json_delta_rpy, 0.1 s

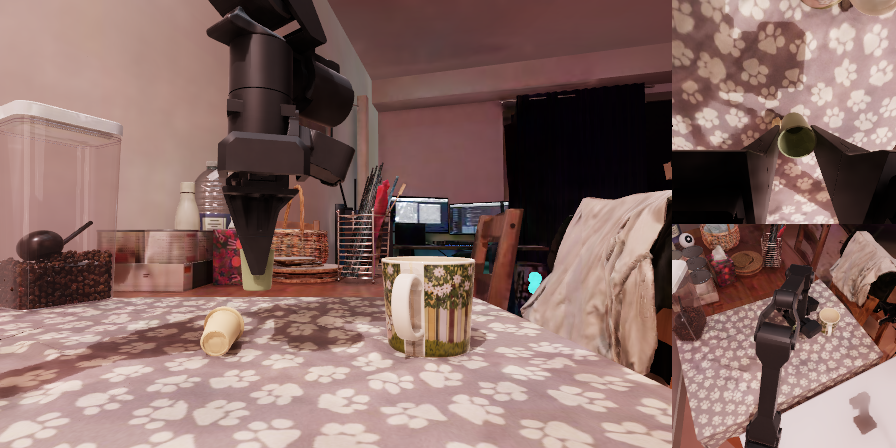R 297 -257 81, -2 1 -100, -97 -24 2, 26. Camera -43 -326 102, 100 -1 3, -1 -100 0

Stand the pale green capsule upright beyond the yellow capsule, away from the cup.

{"arm": {"position": {"x": 0.3, "y": 27.5, "z": 0.2}, "rotation": {"roll": -0.1, "pitch": 0.0, "yaw": 1.7}, "grip": 0.25}}
